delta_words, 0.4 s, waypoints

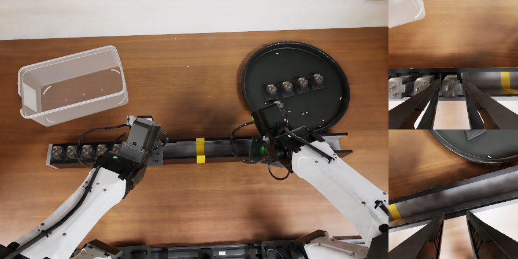R 193 720 210, 4 97 24, 97 1 -23, 42. L -141 715 224, -3 87 48, 100 1 4, 40. Camera 792, -1 93 36, 100 1 0

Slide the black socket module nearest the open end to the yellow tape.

R right 11 down 18 near 17 tipnear 4 tipright 2 open 1 L away 1 tipright 2 close 14
